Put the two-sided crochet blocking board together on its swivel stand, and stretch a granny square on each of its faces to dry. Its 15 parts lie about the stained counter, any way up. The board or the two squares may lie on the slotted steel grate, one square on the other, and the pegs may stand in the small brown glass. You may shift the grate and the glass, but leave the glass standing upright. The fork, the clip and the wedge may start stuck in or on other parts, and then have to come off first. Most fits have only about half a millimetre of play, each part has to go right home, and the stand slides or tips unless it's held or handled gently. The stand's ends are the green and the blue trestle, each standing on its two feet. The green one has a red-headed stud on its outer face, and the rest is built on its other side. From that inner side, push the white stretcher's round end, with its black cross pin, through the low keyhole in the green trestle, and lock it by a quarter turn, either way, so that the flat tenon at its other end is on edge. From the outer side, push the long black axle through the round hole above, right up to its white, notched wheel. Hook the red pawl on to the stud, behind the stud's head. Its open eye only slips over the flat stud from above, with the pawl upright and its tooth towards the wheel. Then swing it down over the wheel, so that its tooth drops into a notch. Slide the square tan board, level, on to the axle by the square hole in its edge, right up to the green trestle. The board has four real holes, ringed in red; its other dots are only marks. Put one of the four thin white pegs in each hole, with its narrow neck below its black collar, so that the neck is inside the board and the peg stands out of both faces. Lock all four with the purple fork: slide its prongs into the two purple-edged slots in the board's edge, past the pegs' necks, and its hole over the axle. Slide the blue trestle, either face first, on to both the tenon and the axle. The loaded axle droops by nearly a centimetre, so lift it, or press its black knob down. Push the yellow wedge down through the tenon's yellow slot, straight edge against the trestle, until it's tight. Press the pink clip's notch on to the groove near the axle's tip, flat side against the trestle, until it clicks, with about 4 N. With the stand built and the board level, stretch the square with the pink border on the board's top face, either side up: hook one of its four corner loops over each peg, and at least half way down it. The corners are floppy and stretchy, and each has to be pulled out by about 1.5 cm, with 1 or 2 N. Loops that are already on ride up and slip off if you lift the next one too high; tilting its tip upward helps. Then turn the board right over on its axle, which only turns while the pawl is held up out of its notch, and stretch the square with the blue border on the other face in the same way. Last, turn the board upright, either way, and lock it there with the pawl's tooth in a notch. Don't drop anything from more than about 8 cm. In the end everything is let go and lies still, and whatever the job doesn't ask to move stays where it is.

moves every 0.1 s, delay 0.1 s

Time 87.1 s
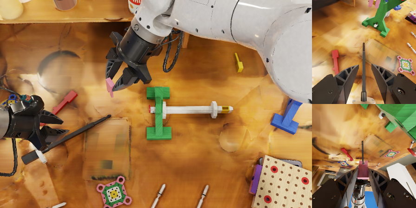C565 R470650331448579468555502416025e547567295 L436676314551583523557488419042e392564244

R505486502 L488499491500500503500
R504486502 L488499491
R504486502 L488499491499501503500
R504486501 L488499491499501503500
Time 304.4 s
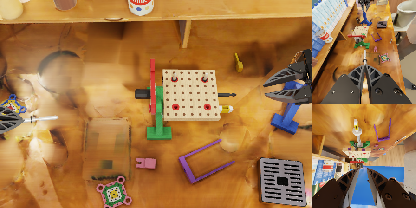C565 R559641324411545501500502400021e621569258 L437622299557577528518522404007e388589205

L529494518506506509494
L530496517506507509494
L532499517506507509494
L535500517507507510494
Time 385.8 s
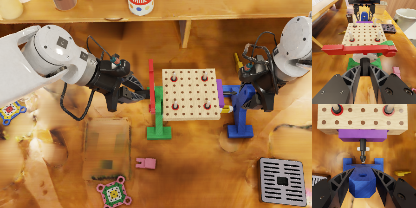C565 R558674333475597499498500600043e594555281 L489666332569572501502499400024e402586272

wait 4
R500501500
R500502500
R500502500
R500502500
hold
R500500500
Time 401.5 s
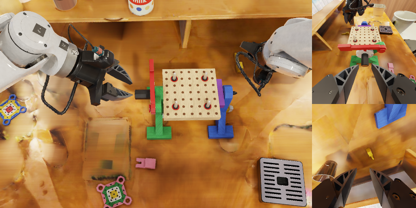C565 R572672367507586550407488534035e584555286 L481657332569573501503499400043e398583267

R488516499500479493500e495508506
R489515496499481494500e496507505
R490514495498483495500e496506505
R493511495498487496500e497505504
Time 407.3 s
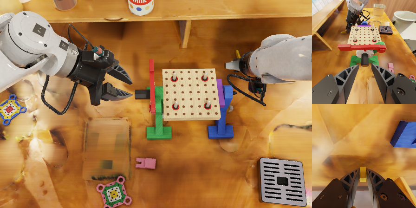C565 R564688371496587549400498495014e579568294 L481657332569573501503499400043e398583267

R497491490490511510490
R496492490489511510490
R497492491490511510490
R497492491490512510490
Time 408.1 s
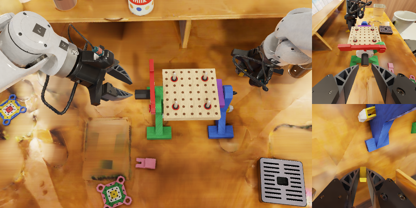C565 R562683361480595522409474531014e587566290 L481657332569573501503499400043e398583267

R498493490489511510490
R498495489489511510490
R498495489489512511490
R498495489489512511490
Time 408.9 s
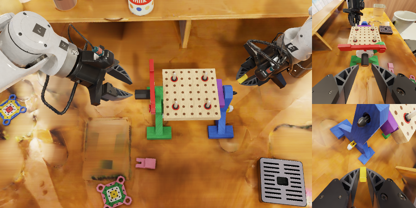C565 R559678351455589501435466568014e594569288 L481657332569573501503499400043e398583267

R498495488488511510490
R499496488488511510490
R498496488489511510490e518513492
R498496488489511510490e520514490
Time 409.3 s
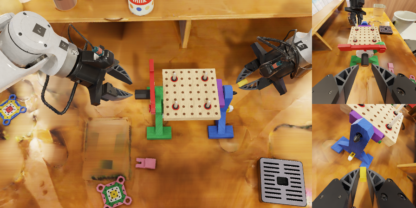C565 R558676346442581495452471583014e597572287 L481657332569573501503499400043e398583267

R498496494494508507490
R498497495494507506490
R496495492492507508490
R499498492493507506490
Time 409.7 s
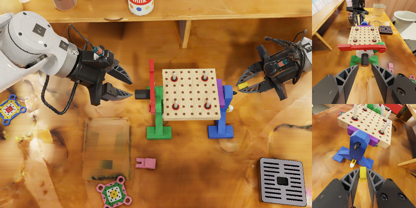C565 R556674342432573494466476591014e603576284 L481657332569573501503499400043e398583267

R499498493494507506490
R497497492493506506490e511509492
R498498492493506505490e511509492
R497496495495505506490
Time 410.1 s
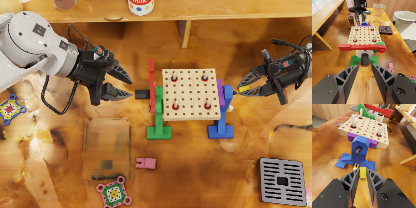C565 R556673339426567494476483596014e606579282 L481657332569573501503499400043e398583267

R498497494495504505490
R499498495495505504490
R498498495496505504490
R498498494496504504490
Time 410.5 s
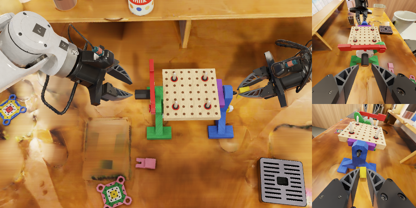C565 R556672338422562495484488598014e609581280 L481657332569573501503499400043e398583267

R498498494496504504490
R498499496496503503490
R498499495496503503490
R498498496496503504490
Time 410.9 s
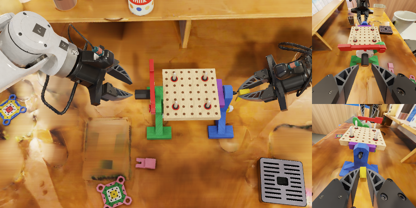C565 R555672336418558496490493599014e610581278 L481657332569573501503499400043e398583267

R498498495496504504490
R499498495496504504490
R498497495496504504490
R498498495496504503490
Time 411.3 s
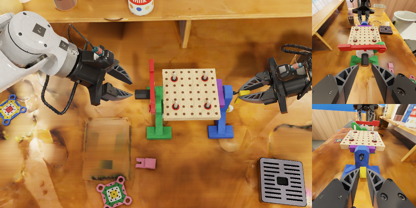C565 R555671334415553498496497600014e612583277 L481657332569573501503499400043e398583267

R498499497497502502490
hold
hold
hold
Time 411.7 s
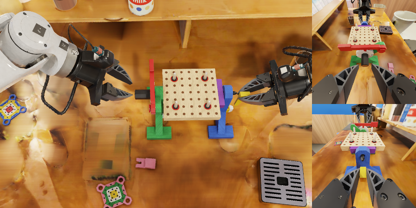C565 R555671333414551498498501600014e613583276 L481657332569573501503499400043e398583267

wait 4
R498501499
R496501499
R495502499
R496502499
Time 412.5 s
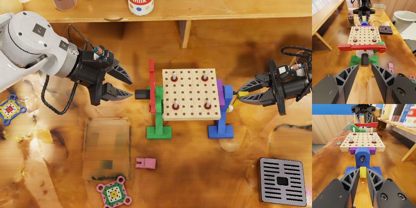C565 R553671333414551498498501600014e613583276 L481657332569573501503499400043e398583267

R495502499
R495502499
R495502498
R495501499
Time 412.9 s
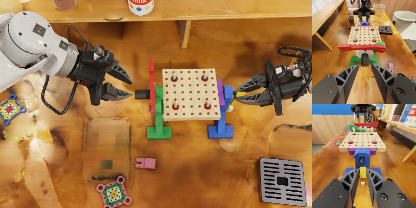C565 R552671333414551498498501600014e612583277 L481657332569573501503499400043e398583267

R495502499
R495502499
R495502498
R497502499
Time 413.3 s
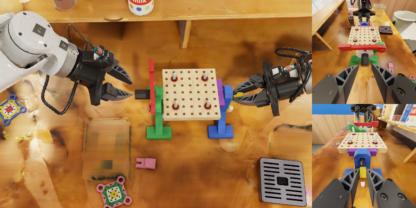C565 R550672333414551498499501600014e612583277 L481657332569573501503499400043e398583267

R497503499
R497503499
R497502499500501500490
R498503499
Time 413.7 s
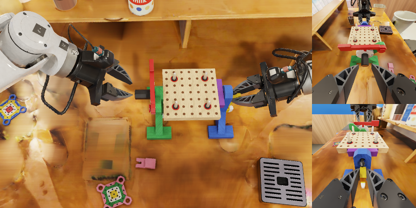C565 R549673333414551499499501600014e611583278 L481657332569573501503499400043e398583267

R500505499
R500505499
R500504500
R500504500
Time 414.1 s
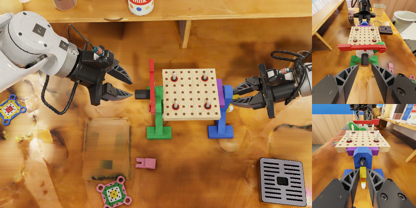C565 R548674333414551499499501600014e611584278 L481657332569573501503499400043e398583267

R500504500
R500504500
R500505500
R500505500
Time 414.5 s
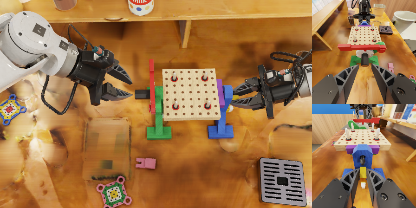C565 R548676333414551499499501600014e610585279 L481657332569573501503499400043e398583267

R500505500
R500505500
R500504500
R499504500
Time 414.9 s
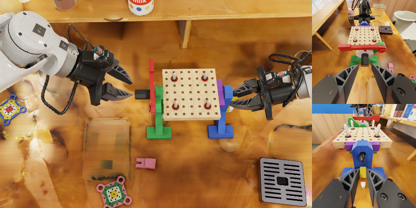C565 R548678333414551499499501600014e610586279 L481657332569573501503499400043e398583267

R499505500
R500505500
R500503500
hold
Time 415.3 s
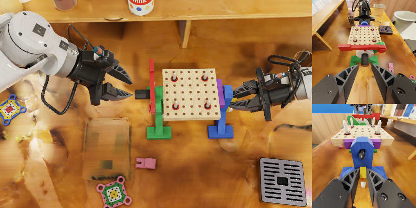C565 R548679333414551499499501600014e609587280 L481657332569573501503499400043e398583267

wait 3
R500501500
R500502500
R500502500
R500502500
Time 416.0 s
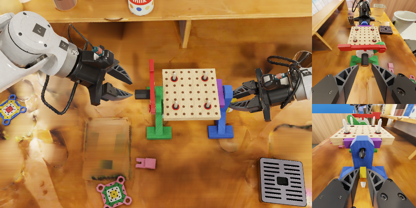C565 R548680333414551499499501600014e609587280 L481657332569573501503499400043e398583267

hold
R500502500
R500502500500501501490
hold
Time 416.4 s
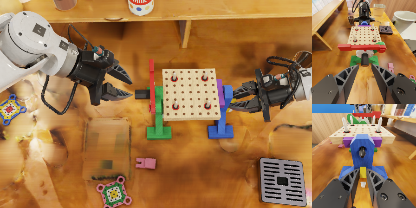C565 R548681333414551499499501600014e609588281 L481657332569573501503499400043e398583267

R501501500
R500502500
R500502500
R500503500
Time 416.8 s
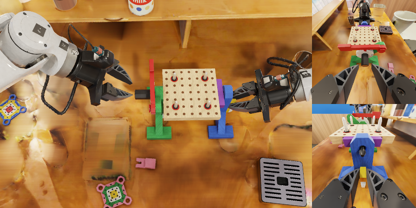C565 R548681333413550499500501600014e609588281 L481657332569573501503499400043e398583267

R500503500
R501504500
R501504500500501501490
R501504500
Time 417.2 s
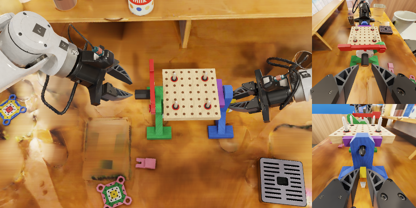C565 R548681333413549499499500600014e609589281 L481657332569573501503499400043e398583267

R500500500500500500490
hold
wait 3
R500500500500500500519
R500500500500500500519
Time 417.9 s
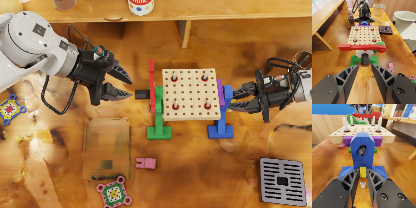C565 R548681333413549499499500600013e609589281 L481657332569573501503499400043e398583267

R500500500500500500515
hold
hold
hold
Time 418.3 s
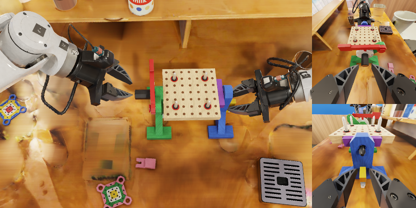C565 R548681333413549500500500600031e609589281 L481657332569573501503499400043e398583267

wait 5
L497503500500500500465
L494507500500500500465
L491510500500500500478
L491511499
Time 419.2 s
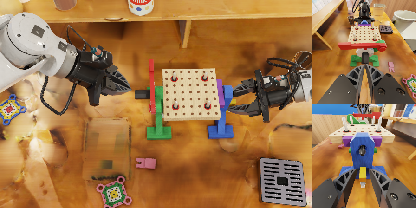C565 R548681333413549500500500600031e609589281 L480659332569572501502499400009e398583267

L494507499
L498507499
L500507500
L500506500
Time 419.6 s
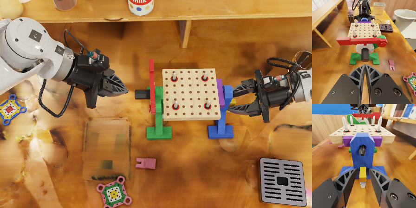C565 R548681333413549500500500600031e609589281 L478661332569572501502499400006e398584267

L502504500
L504503500
L505503500
L505503499
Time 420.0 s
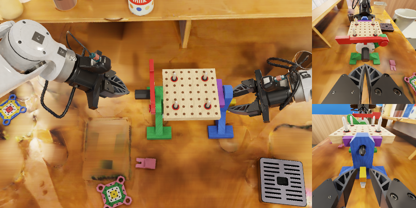C565 R548681333413549500500500600031e609589281 L479663332569572501503499400006e398585267

L506504499
L505503499
L503501499
hold
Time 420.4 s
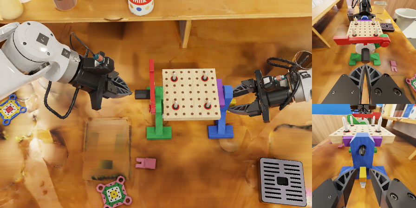C565 R548681333413549500500500600031e609589281 L480664332569573501502499400006e399585268

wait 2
L502500499
L502500499
L503500499
L503500500
L503500500
L502500500
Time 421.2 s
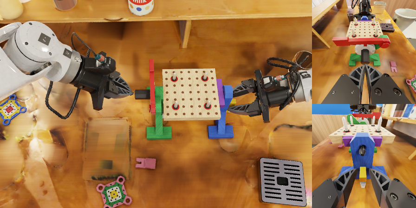C565 R548681333413549500500500600031e609589281 L481664332569573501502499400006e399585268

L502500500
L503500500
L503500499
L503501499
